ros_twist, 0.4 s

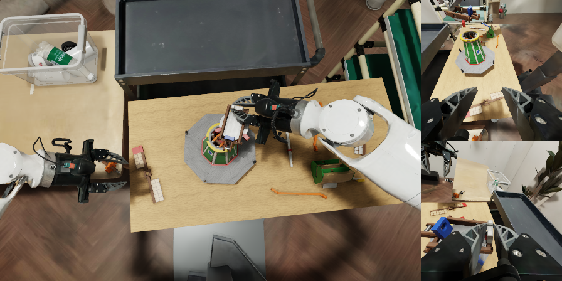R 531 -56 282, 38 72 -58, 92 -27 27, 10. L 388 252 224, -2 -70 -71, -100 2 0, 45. Camera 308 22 861, 24 -1 -97, -4 -100 0

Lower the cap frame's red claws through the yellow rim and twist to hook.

right_twist: {linear: {x: -0.021, y: 0.037, z: -0.043}, angular: {x: 0.26, y: 0.12, z: -0.25}}
right_gripper: {position: 0.000}
left_twist: {linear: {x: 0.000, y: 0.000, z: 0.000}, angular: {x: 0.00, y: 0.00, z: 0.00}}
left_gripper: {position: 0.045}
